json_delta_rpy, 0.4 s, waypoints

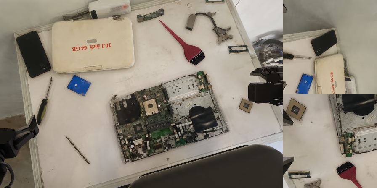R 287 -339 87, 40 12 -91, 91 -17 38, 56. L 364 347 130, 80 -17 -57, -24 -97 -4, 107. Camera 167 47 755, 26 -7 -96, -25 -97 0

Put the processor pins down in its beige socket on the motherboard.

{"right": {"position": {"x": -20.9, "y": -4.3, "z": -12.9}, "rotation": {"roll": -9.1, "pitch": 9.6, "yaw": 21.4}, "grip": 0.48}}
